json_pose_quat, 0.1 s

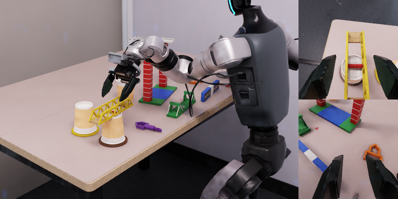R 241 -222 89, 62 62 -48, 74 -66 12, 33. L 241 353 140, -7 79 -61, 100 9 0, 56. Camera -489 1169 564, 55 -75 -37, -80 -60 1
{"right": {"position": [0.241, -0.222, 0.089], "rotation": [0.163, -0.771, -0.380, -0.485], "gripper": 0.033}, "left": {"position": [0.241, 0.353, 0.140], "rotation": [0.325, -0.605, -0.664, -0.297], "gripper": 0.056}}

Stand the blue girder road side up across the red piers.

{"right": {"position": [0.219, -0.189, 0.080], "rotation": [0.209, -0.726, -0.522, -0.395], "gripper": 0.034}, "left": {"position": [0.241, 0.353, 0.142], "rotation": [0.324, -0.604, -0.664, -0.297], "gripper": 0.057}}
